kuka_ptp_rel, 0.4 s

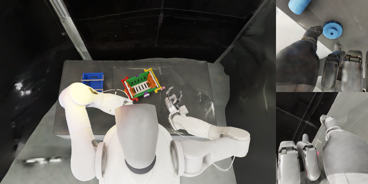R joints 45 -74 -3 119 137 43 -25, 405 -270 160, 86 -50 11, -49 -86 -13, 50, tips -54 -65 200, -51 -127 201, -25 -77 96, -5 -80 91, 13 -87 82. L joints 107 -16 -49 112 -119 -10 5, 227 -23 71, 2 2 -100, -2 -100 -2, 47, tips -49 68 198, -49 127 198, -25 77 98, -4 79 93, 14 85 83. Camera 47 2 1210, 32 -1 -95, -3 -100 0

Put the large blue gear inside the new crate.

R: PTP_REL {A1 -5.44, A2 -0.21, A3 6.10, A4 0.04, A5 -1.86, A6 -1.29, A7 1.42}
R: GRIP(48.6)
L: PTP_REL {A1 -2.63, A2 3.85, A3 1.08, A4 -3.39, A5 -0.54, A6 -1.71, A7 2.60}
L: GRIP(46.3)
